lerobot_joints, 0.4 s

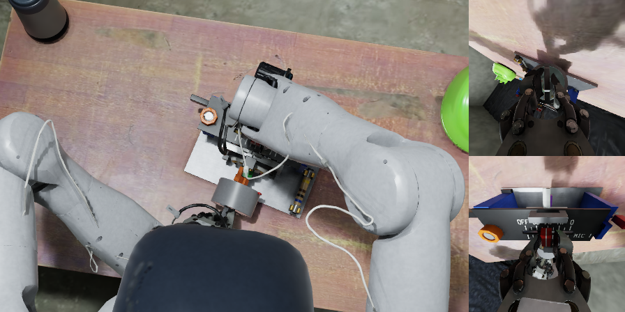R joints 26 -97 -59 -79 108 38 16, 404 -30 145, 0 1 -100, -24 -97 -1, 27. L joints 7 -73 53 -115 121 -23 -46, 236 11 69, 38 -47 -79, 21 88 -42, 12. Camera 181 -15 1303, 15 2 -99, 15 -99 0
{"right_j1.pos": 25.9, "right_j2.pos": -96.9, "right_j3.pos": -59.4, "right_j4.pos": -79.1, "right_j5.pos": 108.1, "right_j6.pos": 37.8, "right_j7.pos": 16.0, "right_grip.pos": 22, "left_j1.pos": 7.2, "left_j2.pos": -72.6, "left_j3.pos": 52.7, "left_j4.pos": -114.6, "left_j5.pos": 120.6, "left_j6.pos": -22.7, "left_j7.pos": -45.9, "left_grip.pos": 10}

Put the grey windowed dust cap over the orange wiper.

{"right_j1.pos": 25.9, "right_j2.pos": -96.9, "right_j3.pos": -59.4, "right_j4.pos": -79.1, "right_j5.pos": 108.1, "right_j6.pos": 37.8, "right_j7.pos": 16.0, "right_grip.pos": 21, "left_j1.pos": 5.5, "left_j2.pos": -73.4, "left_j3.pos": 51.4, "left_j4.pos": -111.5, "left_j5.pos": 120.3, "left_j6.pos": -21.7, "left_j7.pos": -42.3, "left_grip.pos": 0}
